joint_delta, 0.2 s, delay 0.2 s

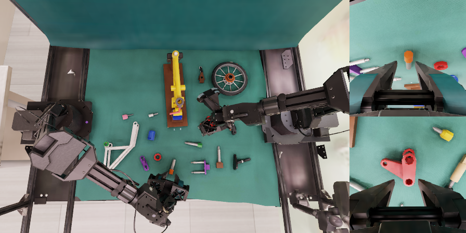R joints 2 6 36 2 47 65, -23 -152 44, -1 1 -100, 44 -90 -1, 39. L joints -37 41 -16 25 75 61, -223 27 34, 41 -15 -90, 29 96 -2, 30. Camera -150 25 793, 22 -2 -97, 0 -100 2

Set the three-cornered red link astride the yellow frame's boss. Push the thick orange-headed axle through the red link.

R497509509503490496499 L505518507503490494501
